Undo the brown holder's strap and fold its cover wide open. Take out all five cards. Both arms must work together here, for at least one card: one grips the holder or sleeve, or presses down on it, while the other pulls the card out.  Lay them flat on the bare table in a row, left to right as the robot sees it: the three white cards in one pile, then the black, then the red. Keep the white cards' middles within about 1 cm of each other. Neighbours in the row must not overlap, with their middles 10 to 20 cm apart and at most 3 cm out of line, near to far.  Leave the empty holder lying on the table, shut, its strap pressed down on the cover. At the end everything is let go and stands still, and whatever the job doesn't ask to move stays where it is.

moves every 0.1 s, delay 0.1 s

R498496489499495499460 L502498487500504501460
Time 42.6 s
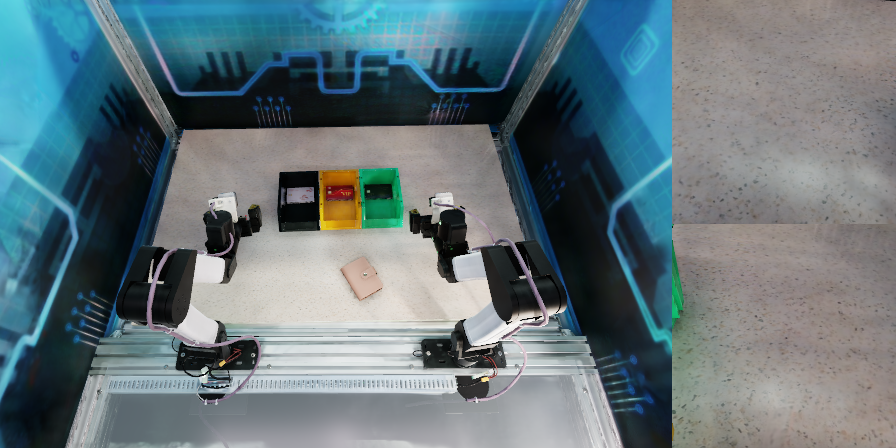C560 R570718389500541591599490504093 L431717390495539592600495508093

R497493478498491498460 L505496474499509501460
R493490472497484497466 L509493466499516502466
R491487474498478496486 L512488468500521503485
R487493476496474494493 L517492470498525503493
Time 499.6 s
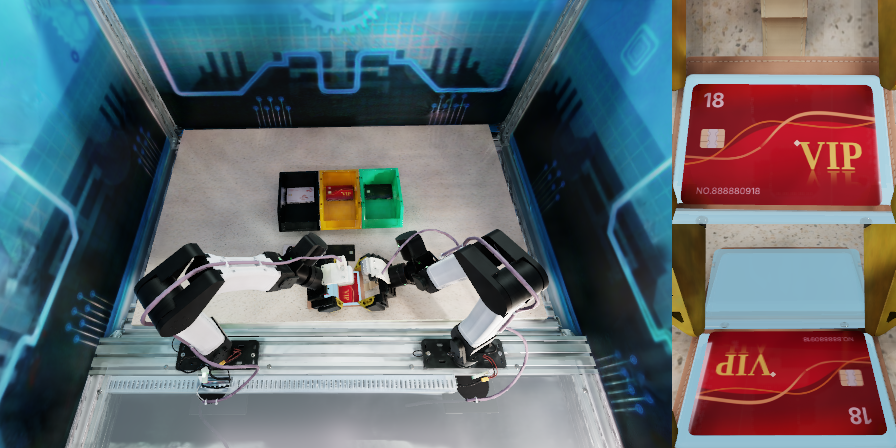C560 R514732335413548494493500600090 L503733334563578502505499400088

R507513495494503493500 L495514497497500505500
R507513495494503493500 L495514497497500505500
R507513495494503493500 L495514497497500505500
R507513495494503493500 L495514497497500505500
R507513495494503493500 L495514497497500505500
R507513495494503493500 L496514497497500505500
R507513495494503493500 L496515498497500505500
R507513495494503493500 L496515498497500505500
R507513495494503493500 L496515498497500506500
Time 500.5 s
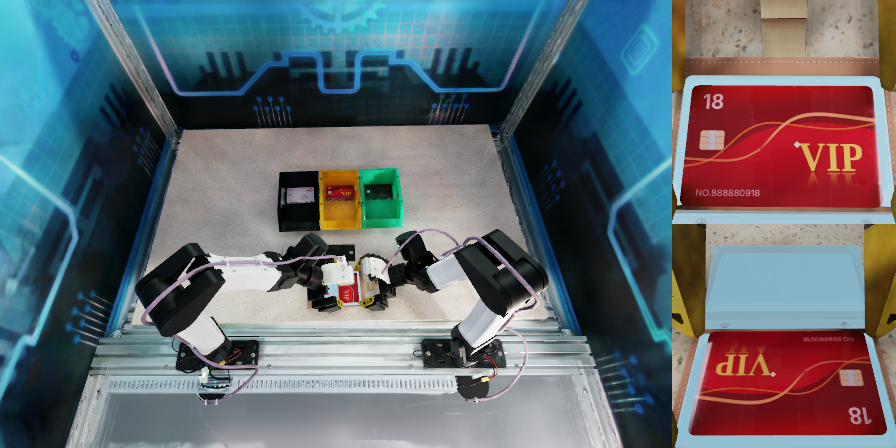C560 R514732335413548494493500600090 L504733334562578502505499400088

R507513495494503493500 L496515498497500505500
R507513495494503493500 L495514498497500505500
R507513495494503493500 L495514498497500505500
R507513495494503493500 L495514497497500505500
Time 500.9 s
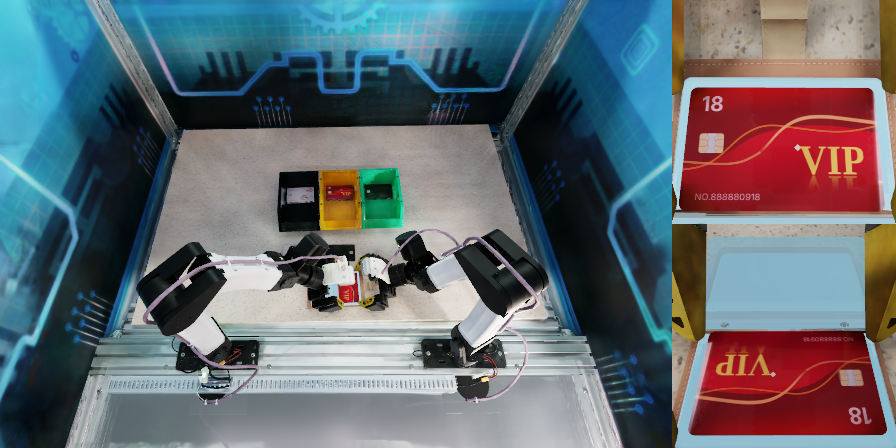C560 R514732335413548494493500600090 L504734334562578502505499400088

R507513495494503493500 L495514497497500505500
R507513495494503493500 L495514497497500505500
R507513495494503493500 L495514498497500505500
R507513495494503493500 L495514497497500505500
R507513495494503493500 L492517495496500507500
R507513495494503493500 L490520493496500508500
R507513495494503493500 L490520493496500508500
R507513495494503493500 L488522492495500509500
R507513495494503493500 L486524490495500510500
R507513495494503493500 L485525489495500511500
R507513495494503493500 L483526488494501511500
R507513495494503493500 L481528486494501512500
R507513495494503493500 L479530485494501513500
R507513495494503493500 L479530485494501513500
R507513495494503493500 L479530485494501513500
R507513495494503493500 L479530485494501513500
R507513495494503493500 L479530485494501513500
R507513495494503493500 L479530485494501513500
R507513495494503493500 L479530485494501513500
R507513495494503493500 L479530485494501513500
R507513495494503493500 L479530485494501513500
R507513495494503493500 L479530485494501513500
R507513495494503493500 L479530485494501513500
R507513495494503493500 L478530485493501513500
R507513495494503493500 L477530484493500514500
R507513495494503493500 L476531484493500514500
R507513495494503493500 L475531484493500515500
R507513495494503493500 L474531483493500515500
R507513495494503493500 L473531483493500515500
R507513495494503493500 L473531483493500515500
R507513495494503493500 L473531483493500515500
R507513495494503493500 L473531483493500515500
R507513495494503493500 L473531483493500515500
R507513495494503493500 L473531483493500515500
R507513495494503493500 L473531483493500515500
R507513495494503493500 L473531483493500515500
R507513495494503493500 L473531483493500515500
R507513495494503493500 L474531483493500515500
R507513495494503493500 L474530483493500515500
R507513495494503493500 L474530483493500515500
R507513495494503493500 L474530483493500515500
R507513495494503493500 L474530483493500515500
R507513495494503493500 L474530483493500515500
R507513495494503493500 L474530483493500515500
R507513495494503493500 L474530483493500515500
R507513495494503493500 L474530483493500515500
R507513495494503493500 L474530483493500515500
R507513495494503493500 L474529484494500515500
R507513495494503493500 L474528484494500514500
R507513495494503493500 L474528484494500514500
R507513495494503493500 L474528484494500514500
R507513495494503493500 L474528484494500514500
R507513495494503493500 L474528484494500514500
R507513495494503493500 L474528484494500514500
R507513495494503493500 L474528484494500514500
R507513495494503493500 L474528484494500514500
R507513495494503493500 L474528484494500514500
R507513495494503493500 L477527485494500514500
R507513495494503493500 L479526486495500513500
R507513495494503493500 L481525487495500512500
R507513495494503493500 L483524488496500511500
R507513495494503493500 L485523489496500510500
R507513495494503493500 L487522490496500509500
R507513495494503493500 L489521491497500508500
R507513495494503493500 L492520492497500508500
R507513495494503493500 L491520492497500508500
R507513495494503493500 L491520492497500508500
R507513495494503493500 L491520492497501508500
R507513495494503493500 L491520492497501508500
R507513495494503493500 L491520492497501508500
R507513495494503493500 L491520492497501508500
R507513495494503493500 L491520492497501508500
R507513495494503493500 L491520492497501507500
R507513495494503493500 L491520492497501508500
R507513495494503493500 L491520492497501508500
R507513495494503493500 L494518493498501506500
R507513495494503493500 L497516494498501505500
R507513495494503493500 L499514495499501504500
R507513495494503493500 L501512496499501503500
R507513495494503493500 L501512496499501503500
R507513495494503493500 L501512496499501503500
R507513495494503493500 L501512496499501503500
R507513495494503493500 L501512496499501503500
R507513495494503493500 L501512496499501503500
R507513495494503493500 L501512496499501503500
R507513495494503493500 L501512495499501503500
R507513495494503493500 L501512496499501503500
R507513495494503493500 L501512496499501503500
R507513495494503493500 L501512496499501503500
R507513495494503493500 L503510497499501501500
R507513495494503493500 L506507497500501500500
R507513495494503493500 L508505498500501499500
R507513495494503493500 L511503499500501498500
R507513495494503493500 L511503499
R507513495494503493500 L510503499
R507513495494503493500 L510503499
R507513495494503493500 L510503499
R507513495494503493500 L510503499
R507513495494503493500 L510503499
R507513495494503493500 L510503499
R507513495494503493500 L510503499
R507513495494503493500 L510503499
R507513495494503493500 L510503499
R507513495494503493500 L510503498
R507513495494503493500 L509503497
R507513495494503493500 L508503496499502498500
R507513495494503493500 L507503495
R507513495494503493500 L507503494499502499500
R507513495494503493500 L506503493498503499500
R507513495494503493500 L506503494498503499500
R507513495494503493500 L506503494498502499500
R507513495494503493500 L506503493498502499500
R507513495494503493500 L506503494498502499500
R507513495494503493500 L506503494498503499500
R507513495494503493500 L506503494498502499500
R507513495494503493500 L506503493498503499500
R507513495494503493500 L506503493498503499500
R507513495494503493500 L506503494498502499492
R507513495494503493500 L506503493498502499492
R507513495494503493500 L506503494498502499495
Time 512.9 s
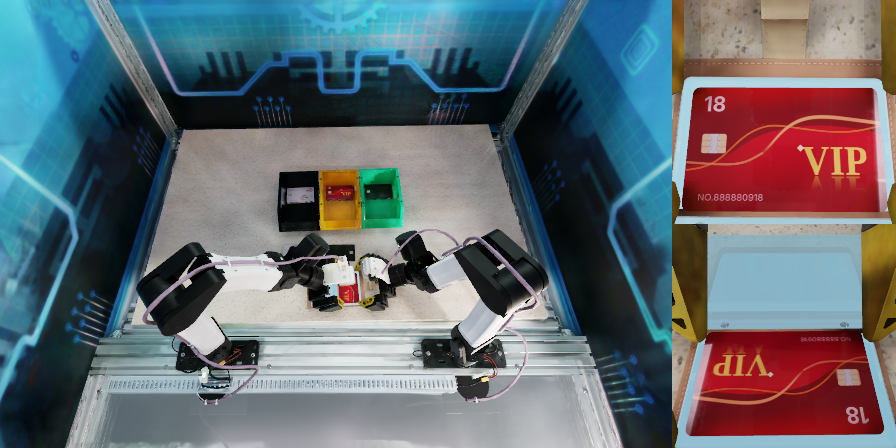C560 R514732335413548494493500600090 L504734334562578502505499400085

R507513495494503493500 L506503494498503499500
R507513495494503493500 L506503494498503499500
R507513495494503493500 L506503494498503499500
R507513495494503493500 L506503494498502499506
R507513495494503493500 L506503494498503499500
R507513495494503493500 L506503494498503499500
R507513495494503493500 L506503494498503499500
R507513495494503493500 L506503494498502499500
R507513495494503493500 L506503494498502499500
R507513495494503493500 L506503494498503499500
R507513495494503493500 L506503494498503499500
R507513495494503493500 L506503494498503499500
R507513495494503493500 L506503494498502499500
R507513495494503493500 L506503494498503499500
R507513495494503493500 L506503494498503499500
R507513495494503493500 L507500495499503498500
R507513495494503493500 L509497496499503496500
R507513495494503493500 L510495497500503495500
R507513495494503493500 L511493498501503494500
R507513495494503493500 L511493498501502494500
R507513495494503493500 L511493498501502494500
R507513495494503493500 L511493498501503495500
R507513495494503493500 L510494498500503495500
R507513495494503493500 L511493498501503495500
R507513495494503493500 L511493498501502494500
R507513495494503493500 L509495498500502496500
R507513495494503493500 L507497498500502497500
R507513495494503493500 L505498498500501498500
R507513495494503493500 L503500497500501499500
R507513495494503493500 L504500497
R507513495494503493500 L504500497
R507513495494503493500 L504500497
R507513495494503493500 L504500497
R507513495494503493500 L504500497
R507513495494503493500 L504500497
R507513495494503493500 L504500497
R507513495494503493500 L504500497
R507513495494503493500 L508495498500502497500
R507513495494503493500 L512491499501502494500
R507513495494503493500 L515488500501503493500
R507513495494503493500 L517484501502503491500
R507513495494503493500 L517485501502503491500
R507513495494503493500 L517485501502503491500
R507513495494503493500 L516486501502503492500
R507513495494503493500 L516486501502503492500
R507513495494503493500 L514488500501502493500
R507513495494503493500 L511491499501502494500
R507513495494503493500 L511491499501502494500
R507513495494503493500 L510493499501502496500
R507513495494503493500 L508495498500501497500
R507513495494503493500 L508495499500501497500
R507513495494503493500 L506497498
R507513495494503493500 L504499497500501499500
R507513495494503493500 L504499497
R507513495494503493500 L504499497
R507513495494503493500 L504499497
R507513495494503493500 L504499497
R507513495494503493500 L504499497
R507513495494503493500 L504499497
R507513495494503493500 L504499497
R507513495494503493500 L504499497
R507513495494503493500 L507495498500501497500
R507513495494503493500 L510491499501502495500
R507513495494503493500 L513488500501502493500
R507513495494503493500 L516484500502503491500
R507513495494503493500 L516484501502502491500
R507513495494503493500 L515485501502502491500
R507513495494503493500 L512488500501502493500
R507513495494503493500 L510490499501501494500
R507513495494503493500 L510490499501501494500
R507513495494503493500 L508492499501501495500
R507513495494503493500 L506494499501501496500
R507513495494503493500 L506494499501501496500
R507513495494503493500 L504496498500501497500
R507513495494503493500 L502498497500500498500
R507513495494503493500 L502498497
R507513495494503493500 L502498497
R507513495494503493500 L502498497
R507513495494503493500 L502498497
R507513495494503493500 L502498497
R507513495494503493500 L502498497
R507513495494503493500 L502498497
R507513495494503493500 L502498497
R507513495494503493500 L505495498500501497500
R507513495494503493500 L508493499500502495500
R507513495494503493500 L511490500501502494500
R507513495494503493500 L513488500501503493500
R507513495494503493500 L513488501501502493500
R507513495494503493500 L513488501501502493500
R507513495494503493500 L513488501501502493500
R507513495494503493500 L513488501502502493500
R507513495494503493500 L513488501502502493500
R507513495494503493500 L512489500501502493500
R507513495494503493500 L512489500501502493500
R507513495494503493500 L512489500501502494500
R507513495494503493500 L512489500501502493500
R507513495494503493500 L512489500501502493500
R507513495494503493500 L512489501501502493500
R507513495494503493500 L512489501501502493500
R507513495494503493500 L512489500501502493500
R507513495494503493500 L512489500501502493500
R507513495494503493500 L512489500501502493500
R507513495494503493500 L512489500501502493500
R507513495494503493500 L512489500501502493500
R507513495494503493500 L511489501501502494500
R507513495494503493500 L511489501501502494500
R507513495494503493500 L511489501501502494500
R507513495494503493500 L511489500501502494500
R507513495494503493500 L511489501501502494500
R507513495494503493500 L511490501501502494500
R507513495494503493500 L511490501501502494500
R507513495494503493500 L511490501501502494500
R507513495494503493500 L508492500501502496500
R507513495494503493500 L506494499500501497500
R507513495494503493500 L505494499
R507513495494503493500 L503496499500501500500
R507513495494503493500 L501498498499500501500
R507513495494503493500 L500499498
R507513495494503493500 L500499498
R507513495494503493500 L500499498
R507513495494503493500 L500499498
R507513495494503493500 L500499498
R507513495494503493500 L500499498
R507513495494503493500 L500499498
R507513495494503493500 L500499498
R507513495494503493500 L500499498
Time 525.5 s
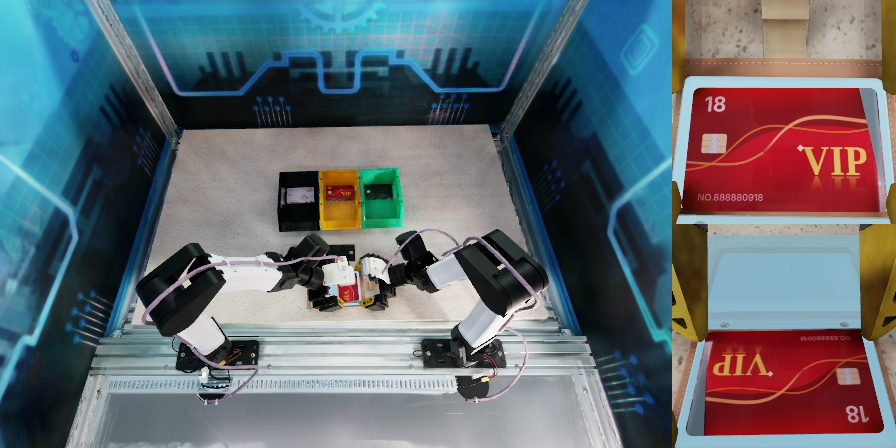C560 R514732335413548494493500600090 L504733333562579503506499400084

R507513495494503493500
R507513495494503493500
R507513495494503493500
R507513495494503493500
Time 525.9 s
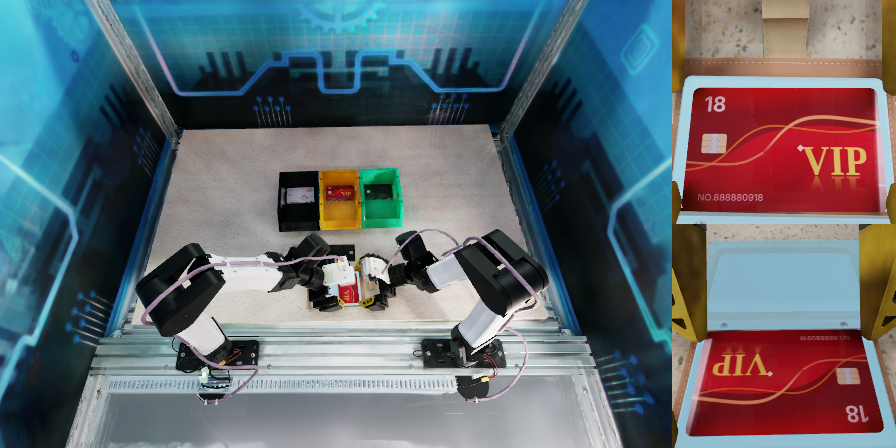C560 R514732334413548494493500600090 L504733333561579503506499400084

R507513495494503493500
R507513495494503493500
R507513495494503493500
R507513495494503493500
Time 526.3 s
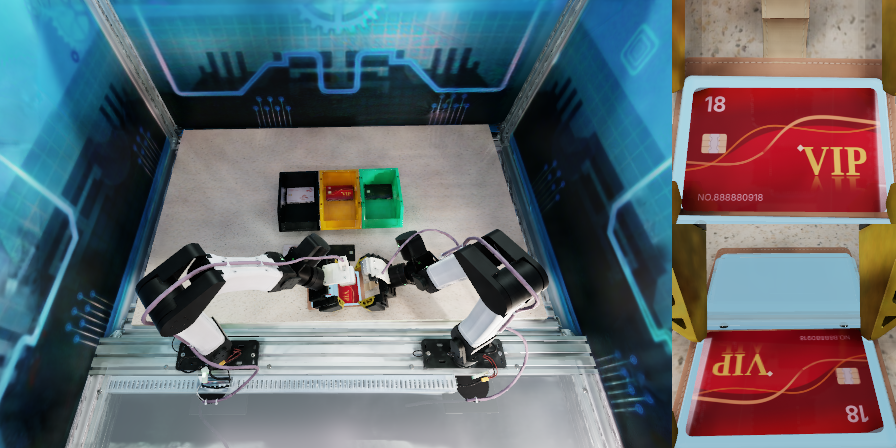C560 R514732334413548494493500600090 L504733333561579503506499400084

R507513495494503493500
R507513495494503493500
R506511496495503494500
R504509496495502495500
R503507497496502496500
R502505498497501497500
R501503499497501498500 L501499500
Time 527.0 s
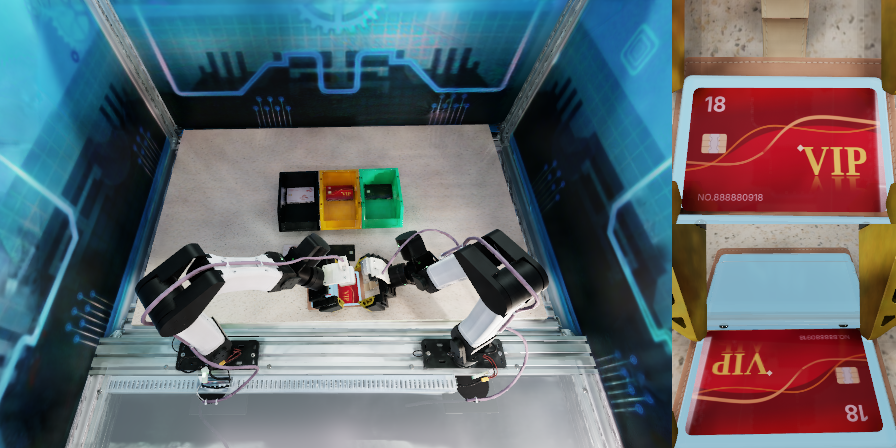C560 R514732334413548493493500600090 L504733333561579503506498400084

R500500499498501499500 L500499500
hold
hold
hold
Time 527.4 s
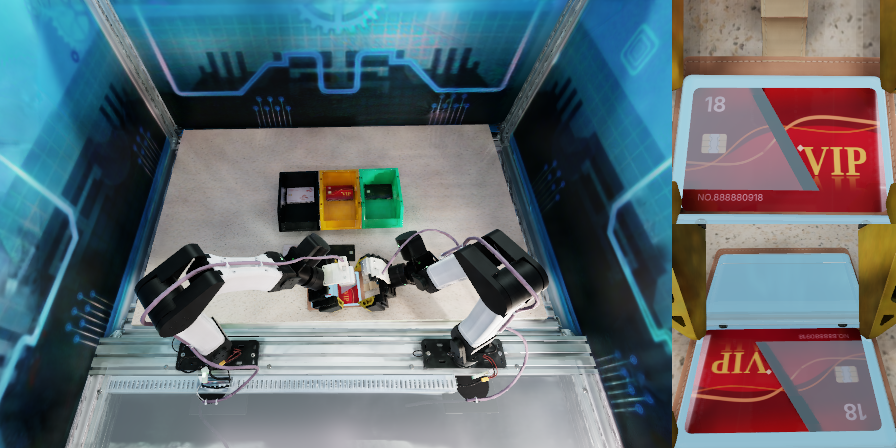C560 R514732334412548493493500600090 L503733333561579502506498400084

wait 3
L501498501
L501497502501500500500
L501496503
L501496504
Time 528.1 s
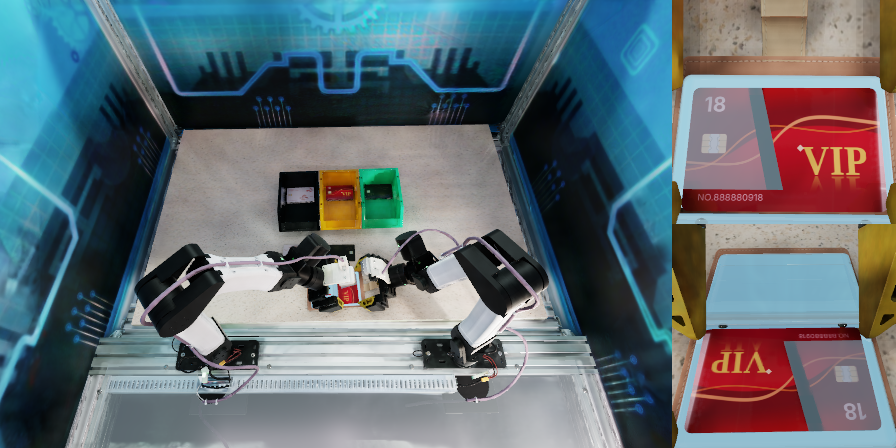C560 R514732334412548493493501600090 L503733333560580502506498400084

L502495505
L502494506503499499500
L502495506503499499500
L502495506503499499500
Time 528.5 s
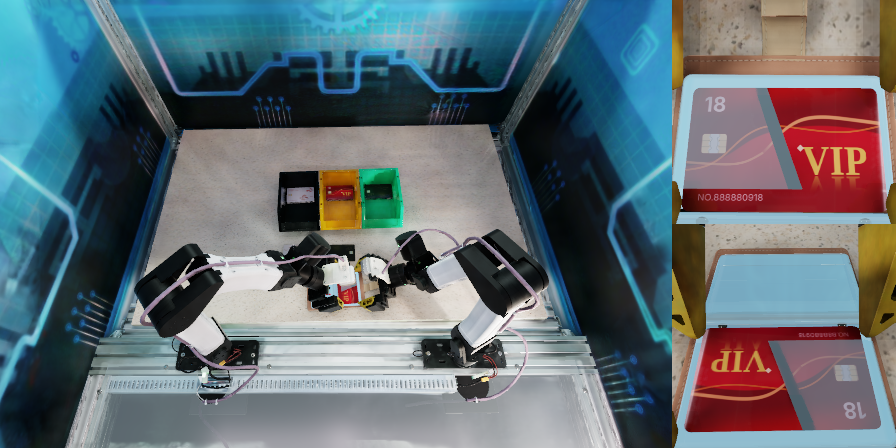C560 R514732334412548493493501600090 L503733333560580501506497400084

L502495506503499499500
L503495506503499499500
L503495506503499499500
L503495506503499499500
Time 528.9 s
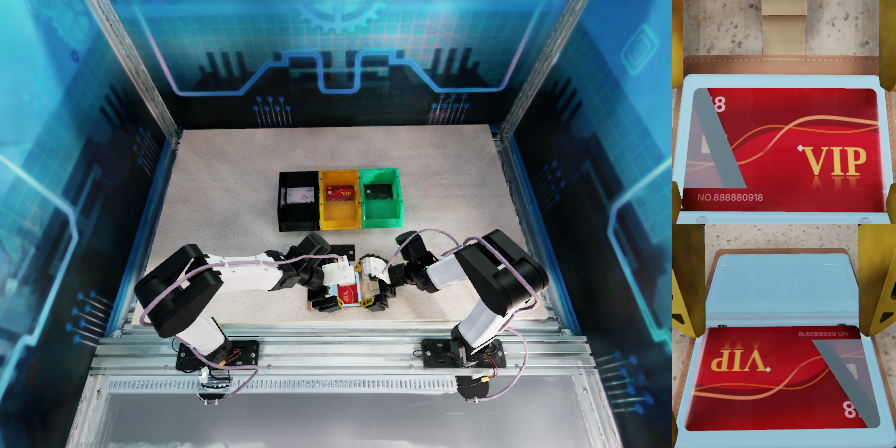C560 R514732334412548493493502600090 L503733333560580501506497400084

L503495506503499499500
L503495506503499498500
L503495506503499498500
L503495506503499498500
L503495506503499498500
L503495506503499498500
L503495506503499498500
L503496506503499499500
L503496506503499499500
L503496506503499499500
L503496506503499499500
L503496506503499499500
L503496506503499499500
L503496506503499499500
L503496506503499499500
L503496506503499499500
L503496505503499499500
L503496505
R501501501 L502496505
L503496505
L503497505
L503497505
L503497505
L501498503501499500500
L499500501500499501500
L498501500
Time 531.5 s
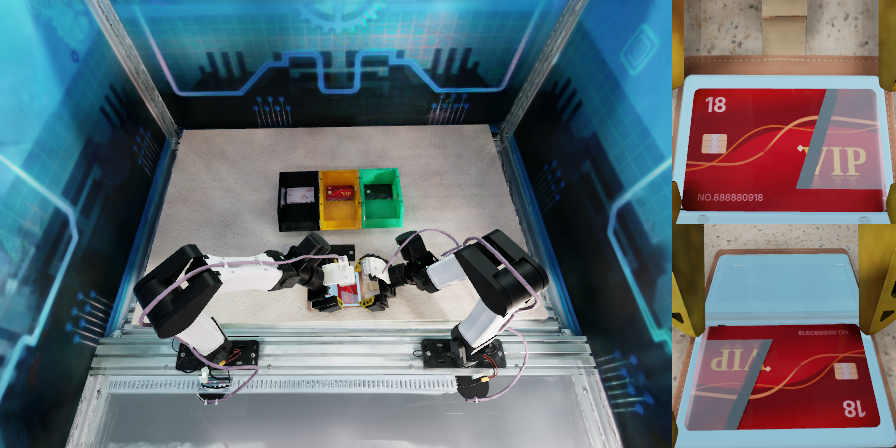C560 R514732334412548493493502600090 L503732333559580502506497400084

L496503499499500502500
L494504497498500504500
L493506495498499504500
L493506496498499504500
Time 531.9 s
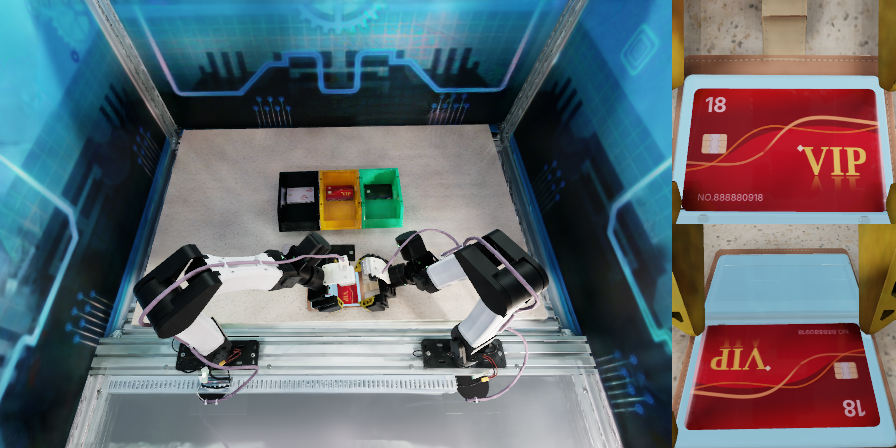C560 R514732334412548493493502600090 L503732333559581502506497400084

L494506496498499503500
L494506496498500503500
L494506496498500503500
L494506496498500503500
R501501501 L494506496498499503500
R501501501 L494506496498499503500
L494506496498499503500
L494506496498500503500
L494506496498500503500
L494506496498500503500
L495506496498500503500
L495506496498500503500
L494506496498500503500
L494506496498500503500
L495506496498500503500
L495506496498500503500
L495506496498500503500
L495506496498500503500
L494506496498499503500
L495506496498500503500
L495506496498500503500
L495506496498500503500
L495506496498500503500
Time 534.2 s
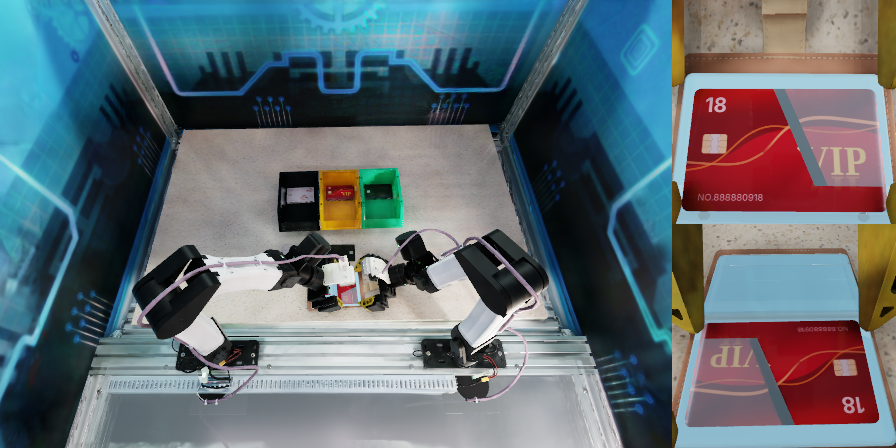C560 R514731334412548493493502600090 L503732333558581502507497400084

L495506496498500503500
L494506496498500503500
L493506497498500503500
L492505497
L490505496498500502500
L488505496
L487506496
L487506495
L485509494497501503500
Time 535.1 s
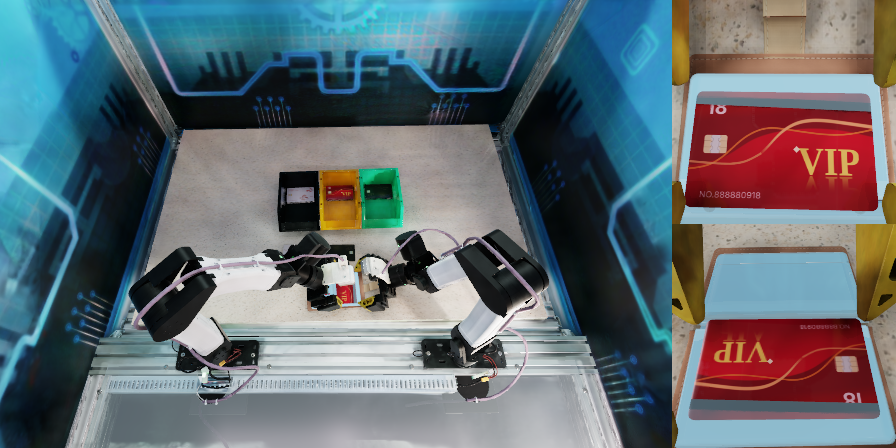C560 R514732334412548493493502600090 L503730333559580503506499400081

L484514493496501504514
L484516493496500504500
L485516494496500504494
L486515494496500503489
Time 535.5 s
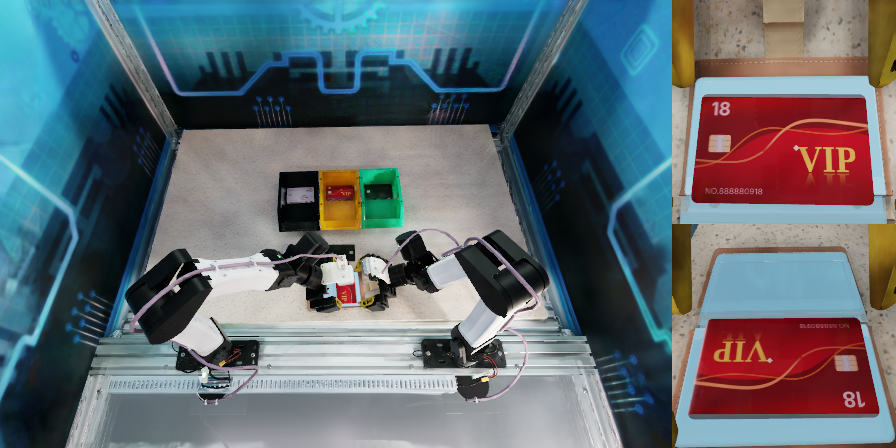C560 R514732334413548493493502600090 L502730333559581503506499400084

L487515495496500503494
L487515494496500503500
L487515494496500503500
L487515494496500503500
L487514494496500503500
L487514494496500503500
L487514494496500503500
L487514495496500503500
L487515494496500503500
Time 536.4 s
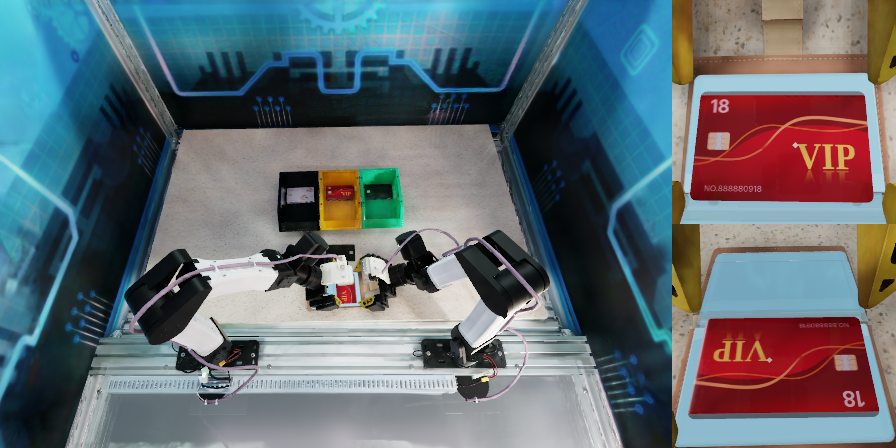C560 R514732334413548493493502600090 L501730332559581502506499400081

L490512495497500503500
L492510496497500502500
L493510496497500502500
L493510496497500502500
L493510496497500502500
L493510496497500502500
L493510496497500502500
